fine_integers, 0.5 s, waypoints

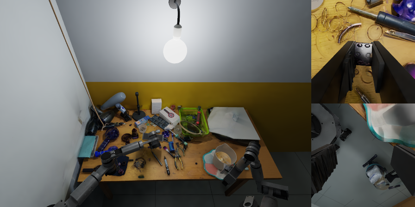R 281 -448 115, 0 1 -100, 66 -75 0, 72. L 579 15 57, 42 -4 -90, -10 -100 0, 18. Camera -89 16 1133, 70 -1 -71, 1 -100 2
28077,-44790,11475,-29330,-11085,-105,7197,57851,1550,5665,30452,-1472,6813,1839

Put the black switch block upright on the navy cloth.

28073,-44762,11459,-29328,-11088,-112,7187,57637,1743,9366,30431,-1456,6852,947
